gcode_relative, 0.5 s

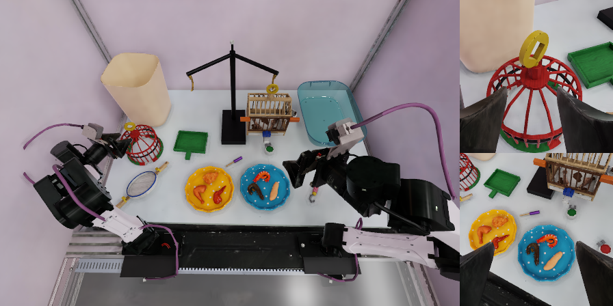R 155 -153 359, 84 45 -29, 42 -89 -15, 86. L 362 444 158, 89 -44 -8, -45 -90 -1, 52. Camera -123 9 849, 51 3 -86, 1 -100 -3

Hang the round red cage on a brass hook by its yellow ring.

T2 G91 G1 X20.7 Y-11.7 Z-8.4 A0.2 B0.2 C0.3 S51.5
